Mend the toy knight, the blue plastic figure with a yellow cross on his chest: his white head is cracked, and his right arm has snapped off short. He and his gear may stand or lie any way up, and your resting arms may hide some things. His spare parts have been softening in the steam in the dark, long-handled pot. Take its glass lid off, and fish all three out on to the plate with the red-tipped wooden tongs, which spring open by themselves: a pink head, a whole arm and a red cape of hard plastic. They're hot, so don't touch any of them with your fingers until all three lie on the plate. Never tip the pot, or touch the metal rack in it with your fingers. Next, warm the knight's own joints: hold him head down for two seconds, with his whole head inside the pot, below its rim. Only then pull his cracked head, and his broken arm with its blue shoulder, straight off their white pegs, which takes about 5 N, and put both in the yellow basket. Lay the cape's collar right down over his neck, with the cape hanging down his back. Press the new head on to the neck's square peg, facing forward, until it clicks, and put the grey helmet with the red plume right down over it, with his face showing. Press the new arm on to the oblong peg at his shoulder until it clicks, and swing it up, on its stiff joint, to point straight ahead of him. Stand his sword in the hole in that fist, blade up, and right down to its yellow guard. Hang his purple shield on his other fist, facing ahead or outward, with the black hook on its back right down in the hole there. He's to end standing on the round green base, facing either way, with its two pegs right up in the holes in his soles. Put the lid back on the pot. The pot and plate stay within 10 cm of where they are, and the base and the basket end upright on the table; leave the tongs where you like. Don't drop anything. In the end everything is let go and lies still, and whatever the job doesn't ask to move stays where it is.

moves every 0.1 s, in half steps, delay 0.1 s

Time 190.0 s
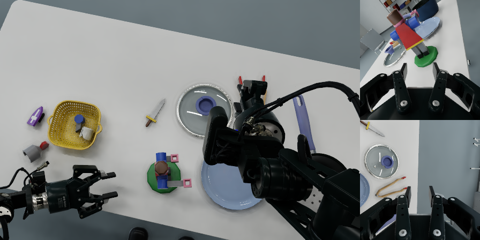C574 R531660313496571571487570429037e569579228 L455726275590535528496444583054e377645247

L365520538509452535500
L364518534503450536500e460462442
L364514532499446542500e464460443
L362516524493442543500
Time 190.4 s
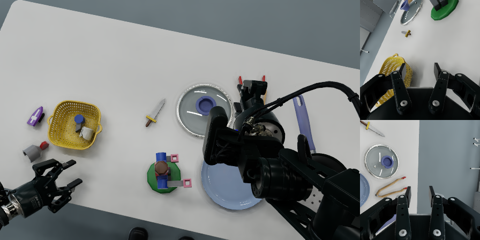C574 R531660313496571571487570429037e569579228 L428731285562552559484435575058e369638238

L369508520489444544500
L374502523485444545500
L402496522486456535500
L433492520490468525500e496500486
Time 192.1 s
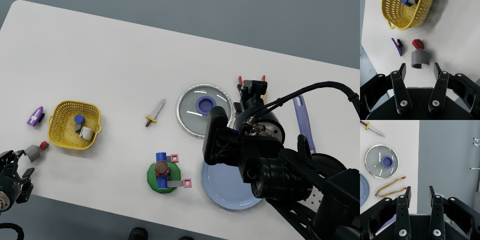C574 R531660313496571571487570429037e569579228 L394734292501574567473436572058e366633233

L505522519
L502516514e504520491
L503514512e503520487
L497510503
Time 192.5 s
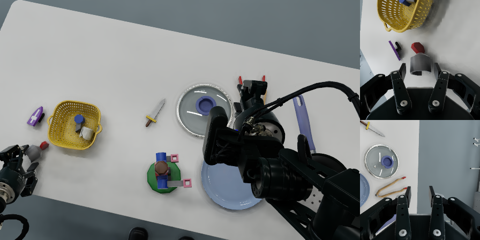C574 R531660313496571571487570429037e569579228 L394738296502574567474435572058e367637233

L498504501
hold
hold
L499500502500502500460
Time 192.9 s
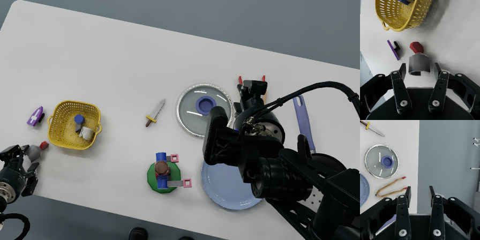C574 R531660313496571571487570429037e569579228 L394739296502574567474436572058e367638232

L498500501500502500460
L498500501500500500460
L498500501500500500460
L500500500500500500460
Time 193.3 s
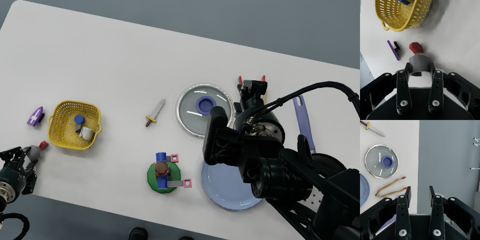C574 R531660313496571571487570429037e569579228 L394739297502574567474436572041e367638232

L500500500500500500460
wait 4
R490514494484512527506 L500470500
R480528489469524554506 L500440500499500496490
R483528490463530565509 L502398506495498466490
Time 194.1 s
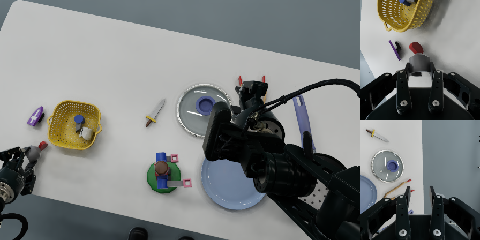C574 R529662311490575565474561425040e571581229 L394736296503575567473436572041e366634232

R485528490462530566506 L503372510491494436490
R487528489462530566509 L499364521495490427490
R487530489462532566506 L509374525496486422490
R485534490461532564508 L535398538502480421490
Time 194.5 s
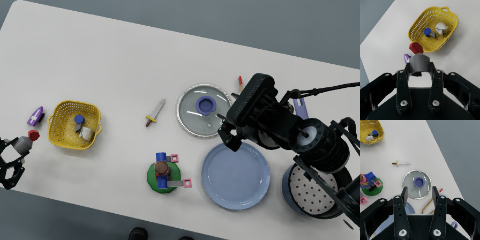C574 R524667309464580547438517423050e579589230 L399712298535569564444461573041e364613229

R481536491459530565506 L556416554506476422490
R473542493459530565500 L590436557510470427490
R470546496461530564500 L608446563513466432490
R466550497463526557500 L629454557512462435490
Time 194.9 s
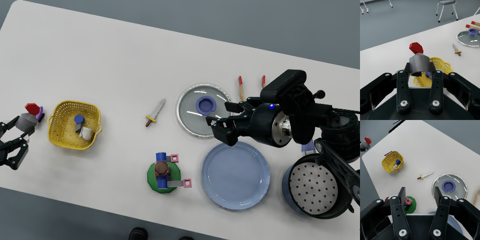C574 R519673307437568537427464441057e584601233 L411696309550541576418495557041e364616229

R462550498466524552500 L630460553508458436490
R475534498481512530500e508558508 L641470533505470447490
R491518496494502508500e508532500 L646478519503482458490
L650484506508504477490
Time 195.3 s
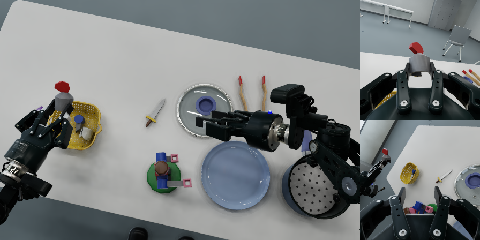C574 R513680307424554535435436459057e586613236 L436689319540519590410525535041e368637233

L654486495517522493490
L647494486519530503490
L644496483521534503490
L644498474524538504490e560556525
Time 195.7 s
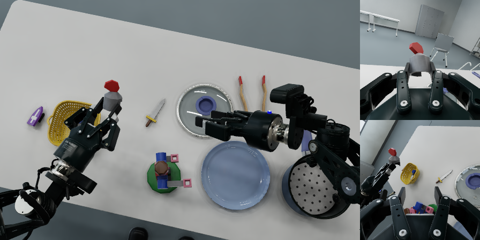C574 R513680307424554535436435459057e587614236 L465687317554507584417524551041e378654240

L643500469526542505490e563548529
Re507512494 L638498468526542504490
Re509514494 L636498468528540505490
L611496475521530503490
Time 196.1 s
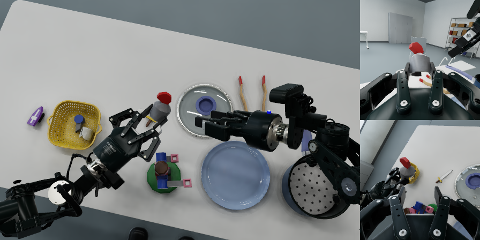C574 R513680307424554535435436459057e587615235 L493687311576496565436508576041e390662246

L586496481515522502490
L545496492508512500490
L518496497
hold
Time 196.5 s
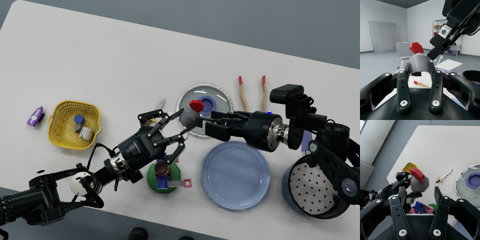C574 R513680307423554535436435459057e588616235 L507687308584491554446500584041e399665251

L503498497
hold
hold
hold
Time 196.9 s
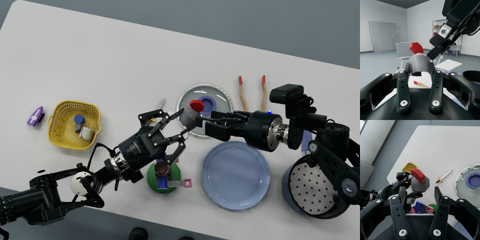C574 R513680307424554535436435459057e587616235 L507687308584491554446500584041e399665251

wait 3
R484512508495500497500
R467526517493502496500
R461524517493500498500
R468518511
R478514510
